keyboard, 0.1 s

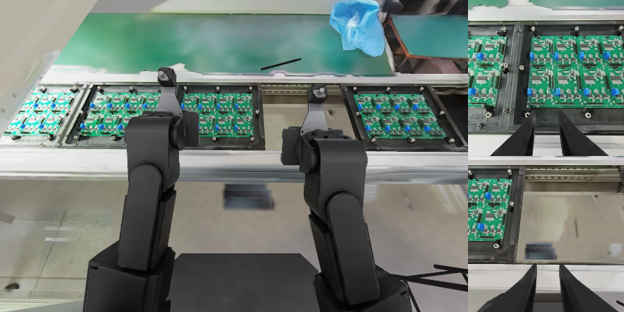R 136 373 259, 0 71 70, 100 0 -1, 25. L -119 373 301, -1 71 71, 100 1 0, 25. Base. Camera 431, 0 86 50, 100 0 0

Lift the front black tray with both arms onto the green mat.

R> x1 L> x1 B 5 2 0.0
